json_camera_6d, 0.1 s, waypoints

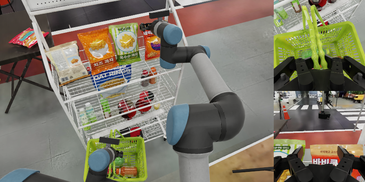R 69 -366 1003, -29 -47 84, 95 -24 19, 75. L -124 323 977, 7 21 97, 99 11 -10, 0. Camera 1656, -1 -64 -77
{"right": {"position": [0.069, -0.366, 1.003], "rotation": [-0.112, -0.850, -0.515, 0.950, -0.243, 0.194], "gripper": 0.075}, "left": {"position": [-0.124, 0.323, 0.977], "rotation": [0.128, -0.971, 0.200, 0.989, 0.110, -0.099], "gripper": 0.000}}

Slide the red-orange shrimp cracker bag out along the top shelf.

{"right": {"position": [0.066, -0.364, 1.007], "rotation": [-0.112, -0.852, -0.511, 0.950, -0.243, 0.197], "gripper": 0.075}, "left": {"position": [-0.124, 0.323, 0.977], "rotation": [0.129, -0.971, 0.200, 0.989, 0.111, -0.099], "gripper": 0.000}}
